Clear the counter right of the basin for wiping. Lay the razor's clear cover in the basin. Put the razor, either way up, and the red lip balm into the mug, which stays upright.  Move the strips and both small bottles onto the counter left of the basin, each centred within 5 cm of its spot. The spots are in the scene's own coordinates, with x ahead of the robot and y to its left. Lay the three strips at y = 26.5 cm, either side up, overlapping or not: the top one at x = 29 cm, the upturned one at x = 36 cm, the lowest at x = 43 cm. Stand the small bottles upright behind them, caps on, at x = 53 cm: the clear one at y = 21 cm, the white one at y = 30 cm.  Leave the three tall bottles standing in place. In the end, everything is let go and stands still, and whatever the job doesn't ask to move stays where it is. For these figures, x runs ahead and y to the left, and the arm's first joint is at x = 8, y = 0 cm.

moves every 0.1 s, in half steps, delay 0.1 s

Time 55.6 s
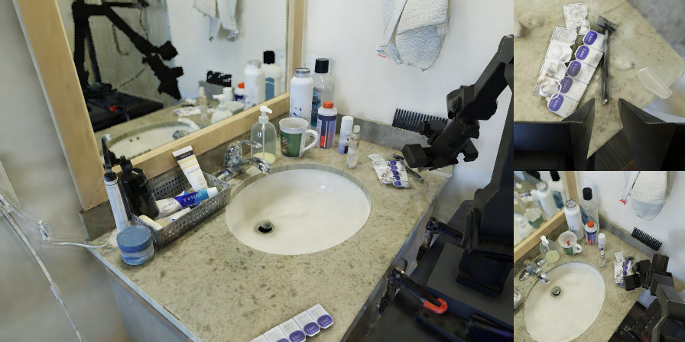C530 R613623457492589546599500516027

R496522511
R497524514
R498526516
R498520512
R499512509
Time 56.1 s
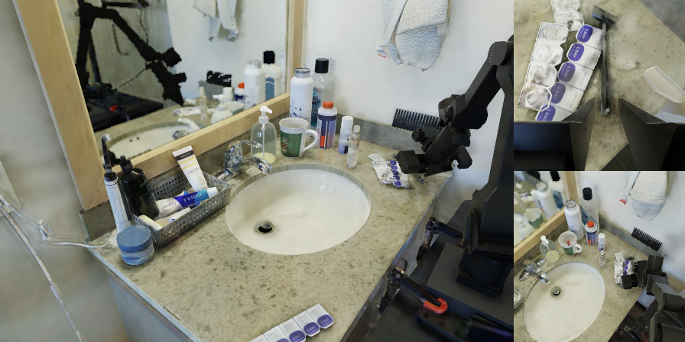C530 R612629459493589546599500514027

R499508509
R500506504500500500472
R500504500500502500472
R500500500501500502487
R500500500501500502490
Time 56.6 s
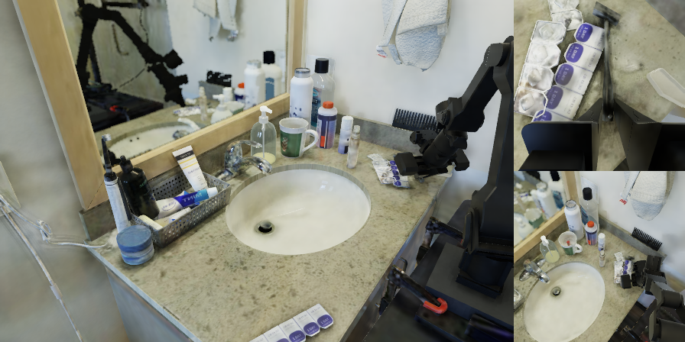C530 R612630460493589546599500513010

R500498500500500500490
R499500498499500498490
R495478498
R492454497
R480432493507488495490
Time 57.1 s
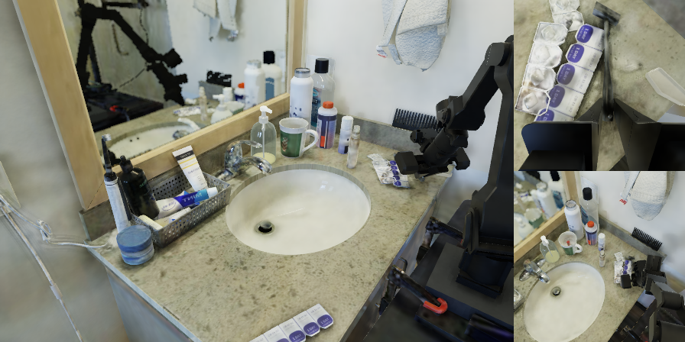C530 R611628460493589545599500514010

R467422490510474489490
R457420486513468486490
R453422483513468486490
R447430479513468484490
R448428481513468484490
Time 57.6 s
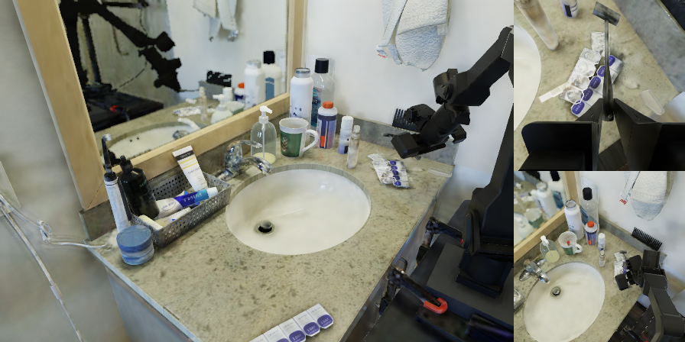C530 R602609457490585552593489535010

R446428482513468486490
R448428481513468486490
R448426481515468485490
R448426481514468483490
R446426482513468486490
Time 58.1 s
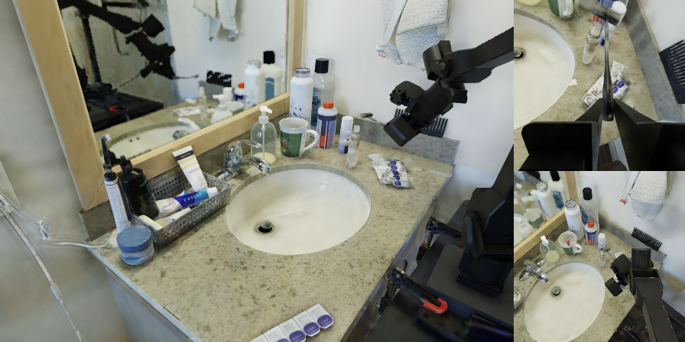C530 R588589452484580559575471559010

R446426482513468486490
R469456489509482492490
R491484495503494497490
hold
hold
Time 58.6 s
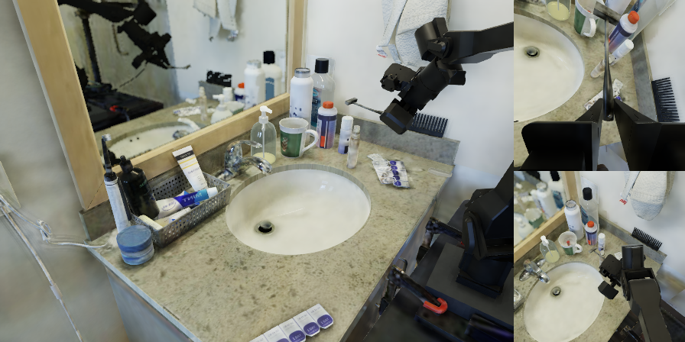C530 R581580450481577560564463567010

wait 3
R499500503
R496498506503496497490
R496494511504492494490
R491492515506486489490
R489490520507482486490
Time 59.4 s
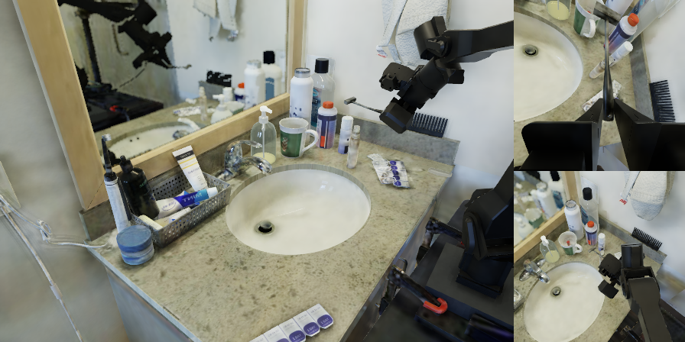C530 R581580452481577561561460569010

R486490523508478483490
R484486529511476480490
R481484532512472477490
R477484534513468475490
R475484537514466472490
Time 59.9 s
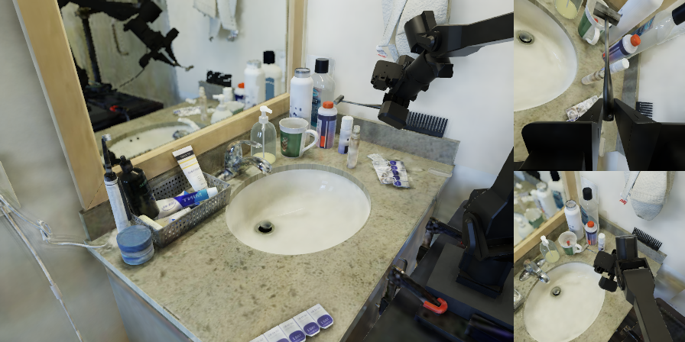C530 R577577459479575563537446576010

R472484540516466471490
R471482543519464468490
R467482545518462466490
R465484545519460463490
R463484546521460463490
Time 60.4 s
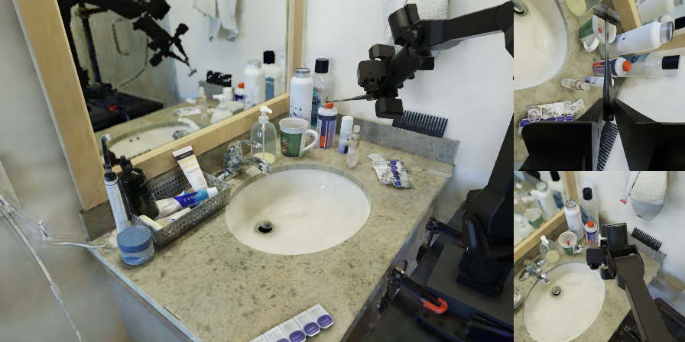C530 R569573469477571567496431572010

R460484548523458462490
R457484547523458462490
R456488545522460460490
R454488544522460460490
R453490542522460460490
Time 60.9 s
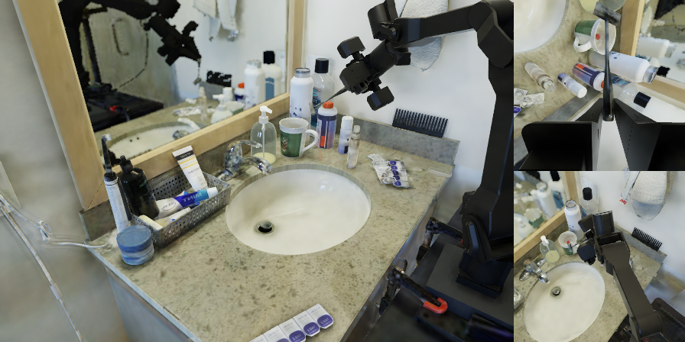C530 R558570482474566571445429545010

R453490542525462461490
R452490540525462461490
R450494537525464461490
R451494534525466461490
R453498533524468464490
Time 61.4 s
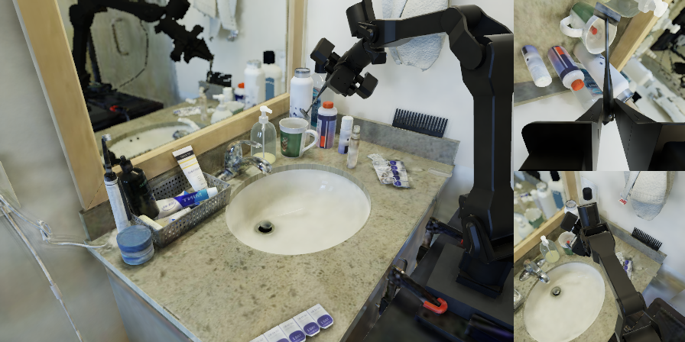C530 R546568492469560574415447508010

R454500529522470465490
R456496525523470466490
R460498524521474469490
R459500522519476472491
R464500518517478473490
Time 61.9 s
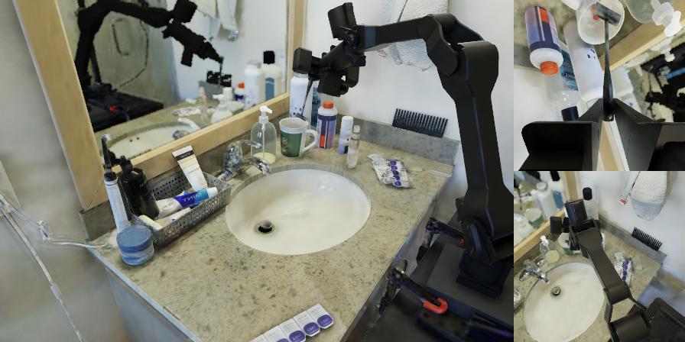C530 R535568499466555576406473477010

R467500514516480476490
R471500513515484478490
R474502511513486484490
R482498510510490487490
R487500506507492491491
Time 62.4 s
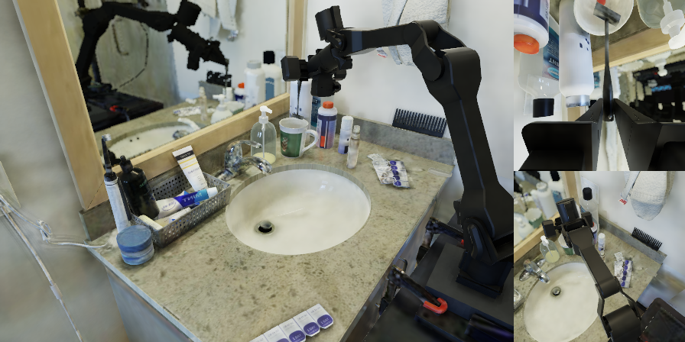C530 R528569502463552577408493461010

R493500503504496494490
R494502501
hold
hold
hold
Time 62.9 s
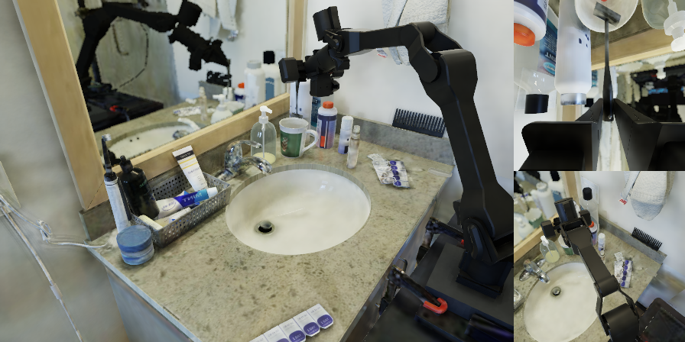C530 R528569503463552577409495460010

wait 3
R500512500
R500526500
R500534500
R500528500
R498530501
R498530501
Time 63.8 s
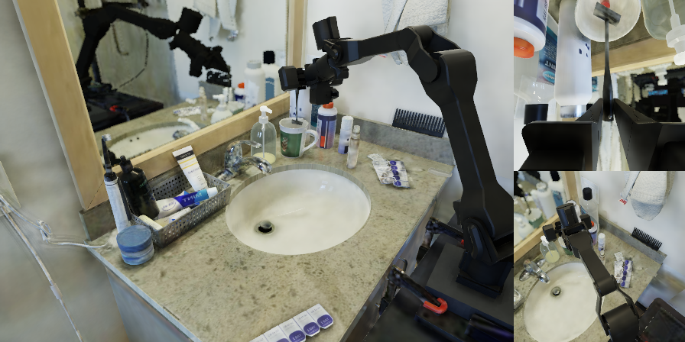C530 R527576503463552577409495460010

R501528502
R498530501
R500530500
R500530500
R497530499
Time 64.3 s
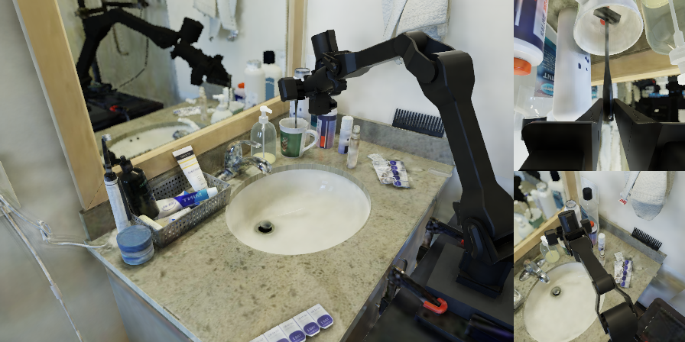C530 R527582502463552577409495460010

R500530500
R498528501
R498530501
R498530501
R500530500
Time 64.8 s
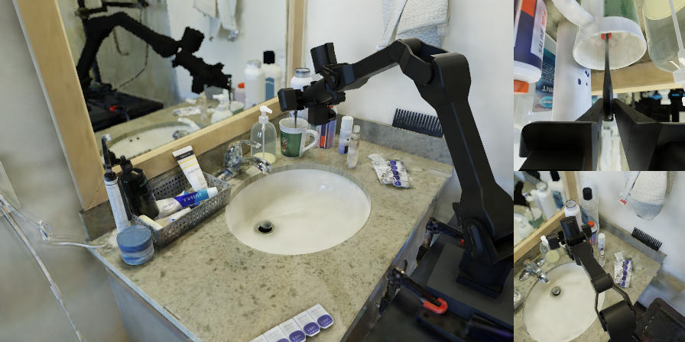C530 R527590503463552577409495460010

R500528500
R500526500
R498516501500500500516
R500506500500500500516
R501498502500500500515
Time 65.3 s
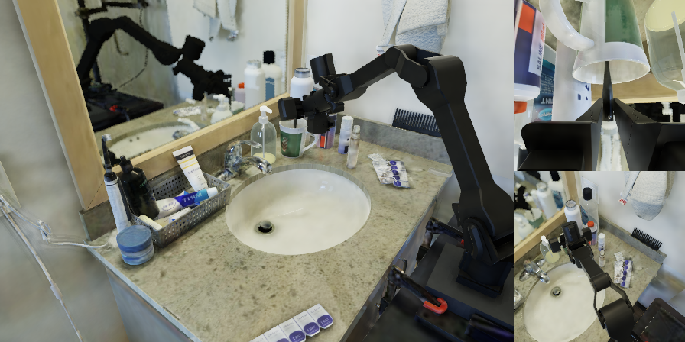C530 R527596502463552577409495460019

hold
hold
hold
hold
R509488481
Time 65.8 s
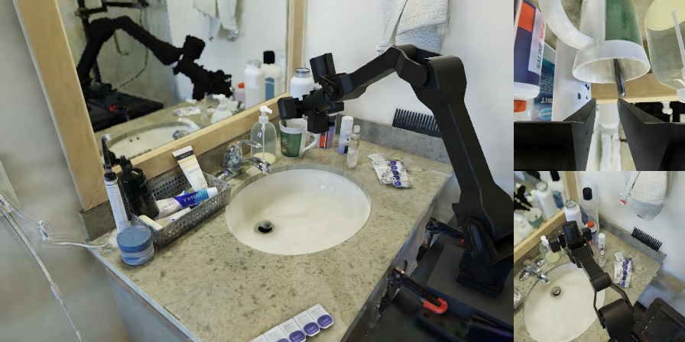C530 R527595503463552577409495459025

R516468467
R529452440495508513506
R537440423490514526506
R529458440488514523509
R515476465493508514505
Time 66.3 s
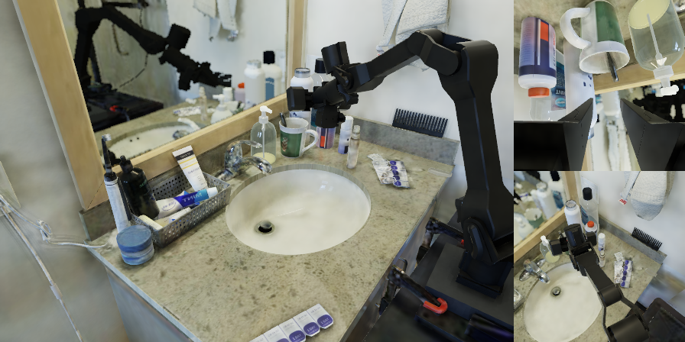C530 R533585491463552577407485466033

R514484477497504508500
R513488475495504509500
R512484477495506509500
R512484477495506509500
R511484476497504508500
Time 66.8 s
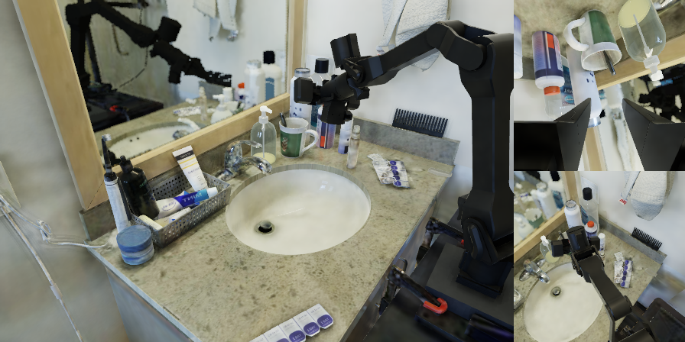C530 R536581484463552577407476472037

R508486479497504508500
R509488481496504506506
R510486478497506508506
R512484477497506508500
R512486477495504509500
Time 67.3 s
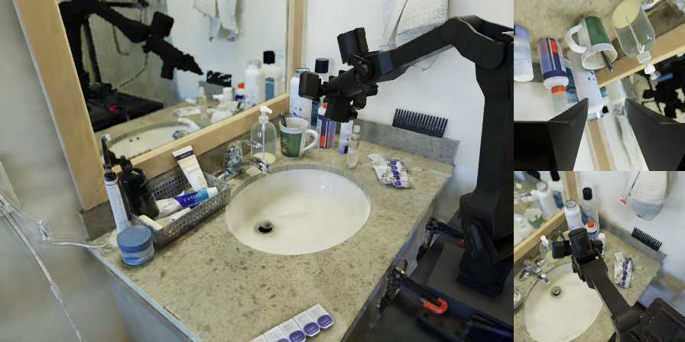C530 R539577478463552577408468477044

R512482477495504509500
R514482477495506509500
R511486476495506509500
R508488479497504508500
R509486481497504508506
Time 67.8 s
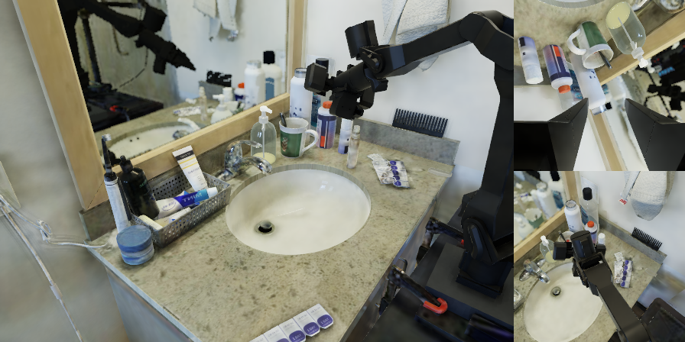C530 R542573473463552577409462482044

R510486478497504508506
R511486476497506508500
R511486476497506508500
R512484477495504509500
R512484477495504509500
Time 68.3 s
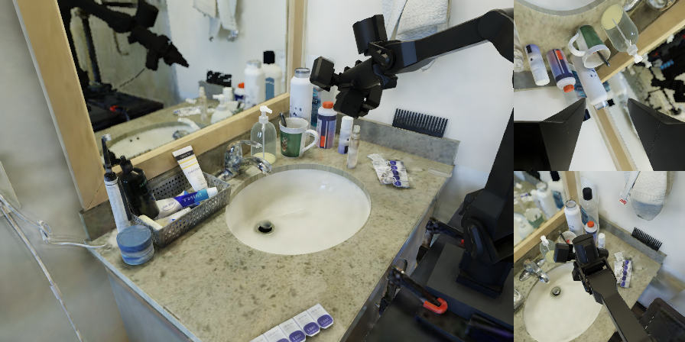C530 R544569468463552577411456487050

R512486477495506509500
R509488481496504506500
R507488482496504506505
R510490483498504505505
R508490483498504505500
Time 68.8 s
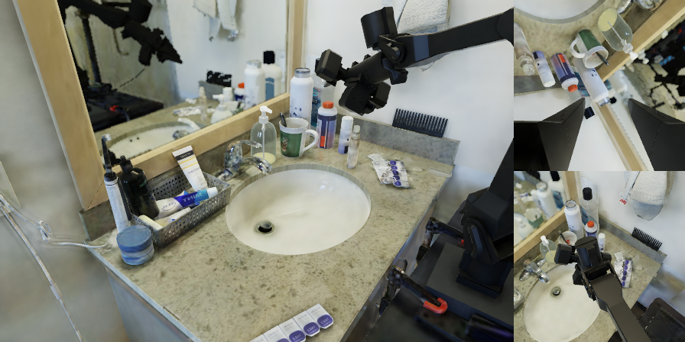C530 R547565462463552577414450493056

R507492486498502505500
R508490488498502505500
R505494487
R506494489497502503500
R504494489497502503500
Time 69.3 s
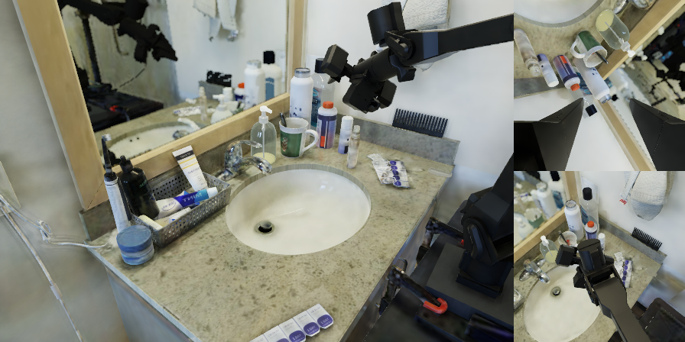C530 R548564460463552577415447495056

R503494492497502503500
R503494492499502503500
R504492494
R503494492499502503500
R502494490
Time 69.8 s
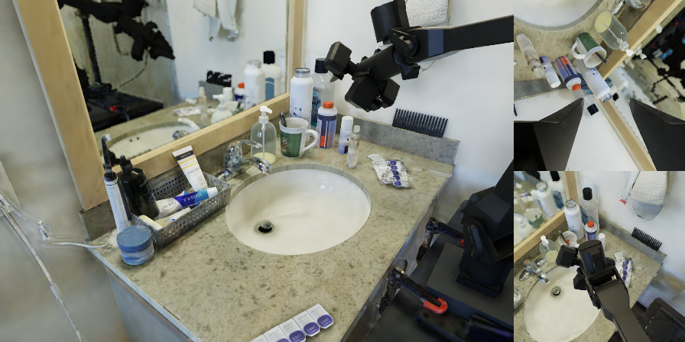C530 R549562458463552577416445497056

R503494492500502504500
R504494494
R506496493499502503500
R506494493497502503500
R503494492
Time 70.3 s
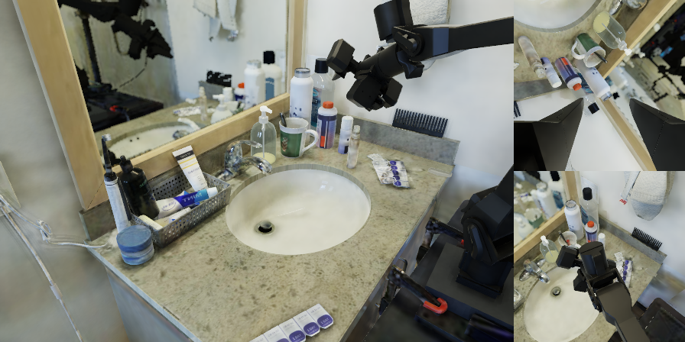C530 R550561456463552577418443499056

R504494494
R500498496
hold
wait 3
R500500500499502503500
R503502503498504505500
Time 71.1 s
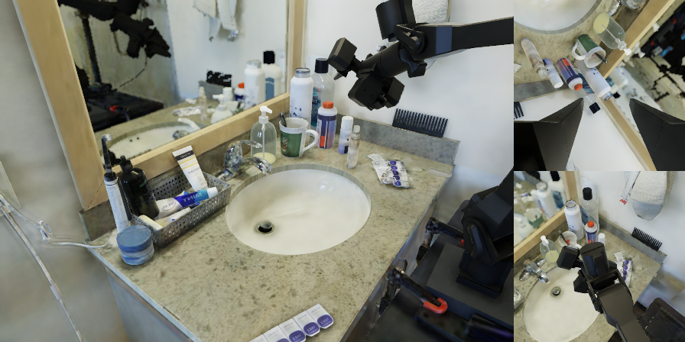C530 R550560455463552577418442500056

R504506505494506507500
R505512507491510510500
R507516510490514511500
R509522511487516514500
R513522514486520519500
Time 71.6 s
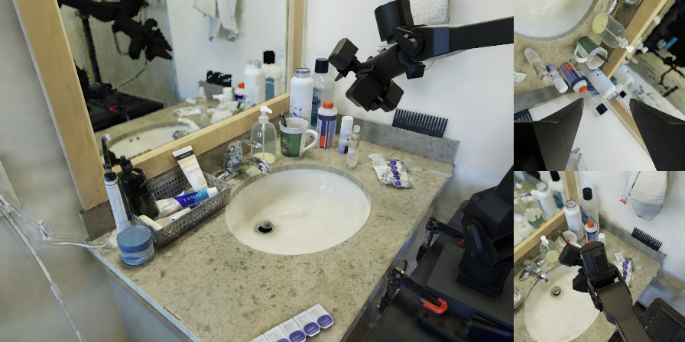C530 R552563457466555577424436512056

R515528515483522521500
R516528517482526523500
R518530516481528526500
R518532516481530528500
R521536517480532528500
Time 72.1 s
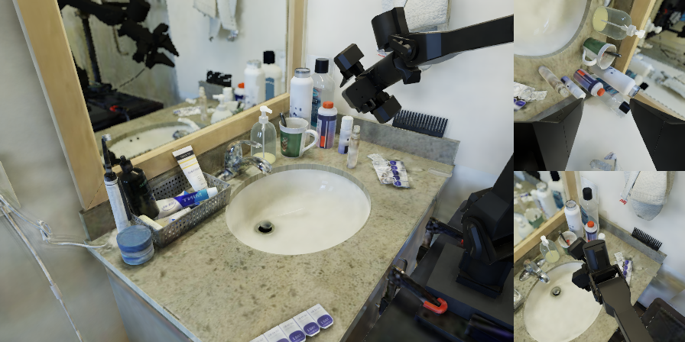C530 R556570460472559575442427536056

R523538518480536530500
R523540518479538533500
R525544518479540533500
R527546517479542531500
R529546516479544533500
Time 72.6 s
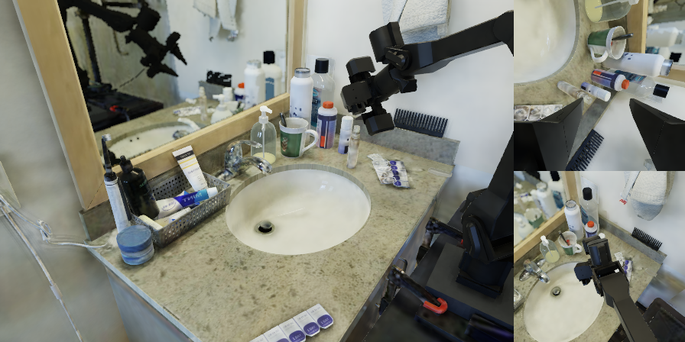C530 R562581464481567572483425564056

R530546513480546535500
R530544513482546534500
R531548511481548532500
R531548511484548533500
R531546511486550532500
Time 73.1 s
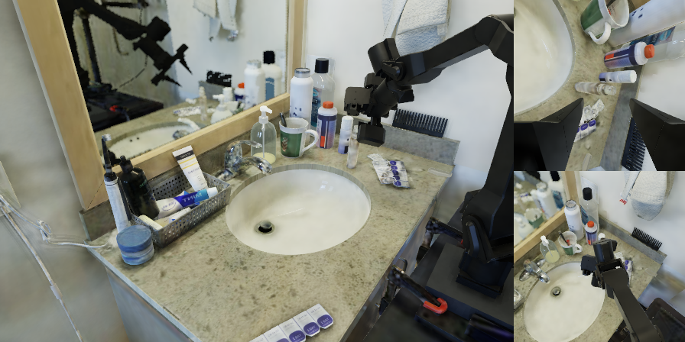C530 R569591467490573567527437573056

R532546508486548532500
R531544506487548530500
R533544505487548530500
R529544503488548529500
R529542503490548526500
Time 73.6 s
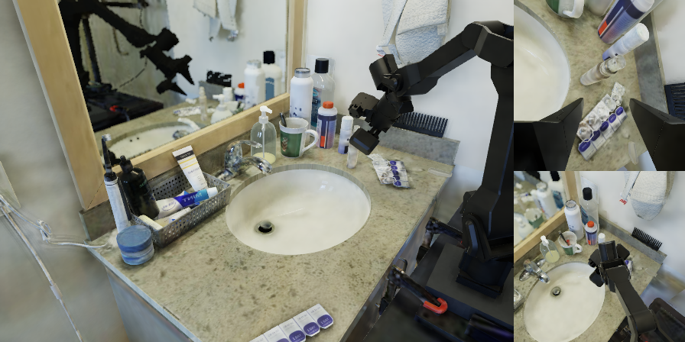C530 R577604468499580560573459555056

R529538501491546525500
R526538500492544523500
R526536500493542520500
R524530500495540519500
R521530498495536518500
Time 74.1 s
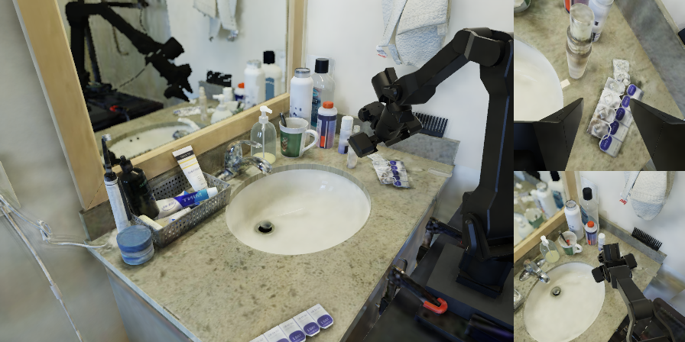C530 R583613468506584554594477524056

R521528498496532515500
R519524498497530514500
R516522497498526512500
R514520498498522510500
R512516497497516508500
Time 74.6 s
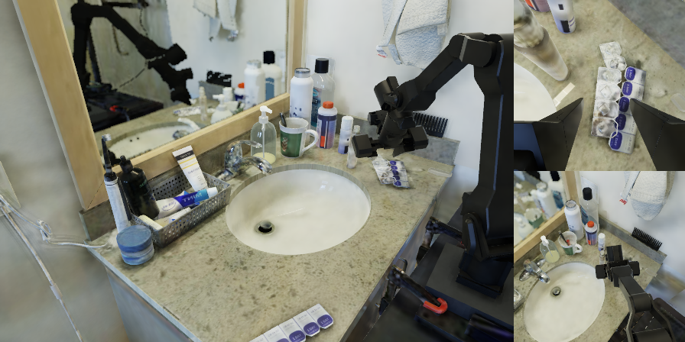C530 R588618467510586550599488500056

R506510499498512505500
R504506498499508503500
hold
hold
hold
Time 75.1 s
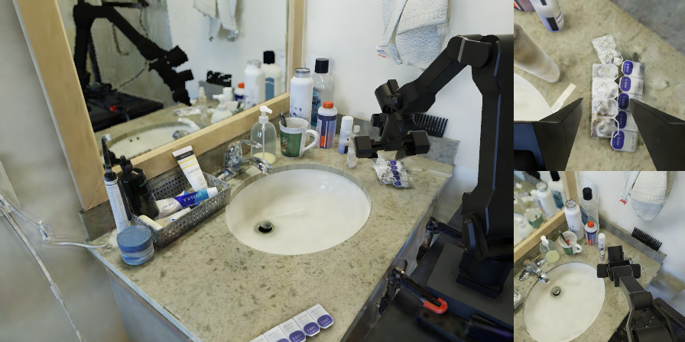C530 R589620467511586549599490494056

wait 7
R501510506
R504520514
R505526517
R505524517
R503526516
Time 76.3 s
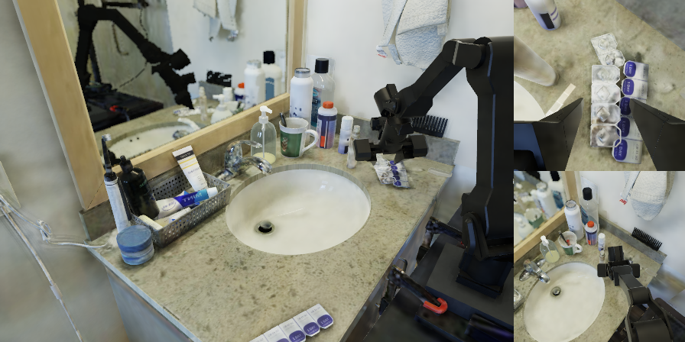C530 R589624469512587549599490494056

R503526516
R502520514
R503514512
R501510508
R502504506500500500475
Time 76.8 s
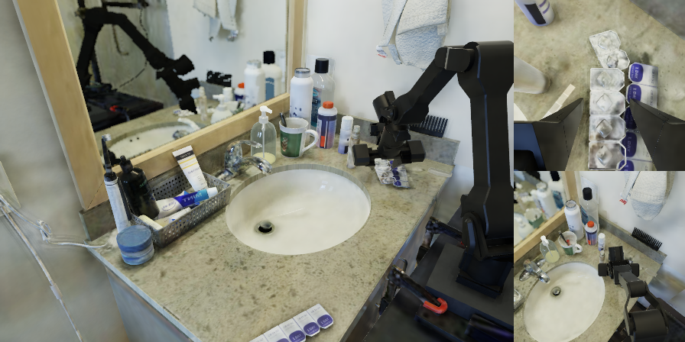C530 R590629472512587549599490494056

R499502503500500500475
R499498503502500499488
R500500500500500500491
R500500500500500500491
R503498501500500500491
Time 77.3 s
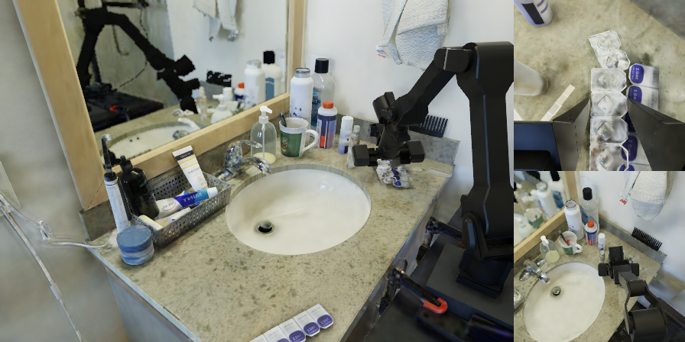C530 R590629472512586549599490494040

R501478493
R502454488
R499440472
R502436458
R504444444
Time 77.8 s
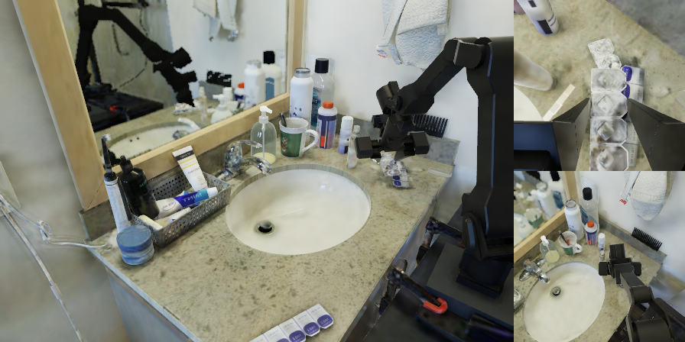C530 R590620469512586549599490494040

R504450437
R500474459
R499490487
hold
hold
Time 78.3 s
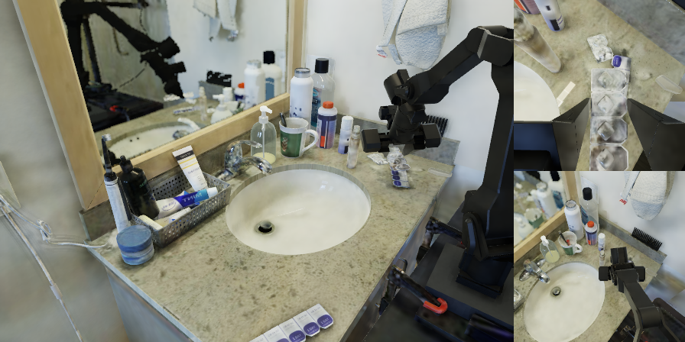C530 R591612460511586549599490494040

hold
R491500499500496500490
R469502498500488500490
R434506494498476501490
R402508485498464501490
R375512473496452502490
R354516460496444502490
R336516442496436500490
